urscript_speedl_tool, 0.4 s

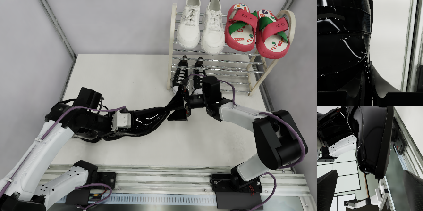R 39 664 361, -98 18 -2, 18 98 3, 83. L -162 680 280, 64 76 9, 6 6 -100, 4. Camera 861, 0 86 51, 100 1 0

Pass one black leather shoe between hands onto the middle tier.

speedl(in_tool([-0.014, 0.000, 0.076, 0.01, 0.00, 0.00]), a=5) # right
rq_move(21) # right
speedl(in_tool([0.000, 0.000, 0.000, 0.00, 0.00, 0.00]), a=5) # left
rq_move(255) # left
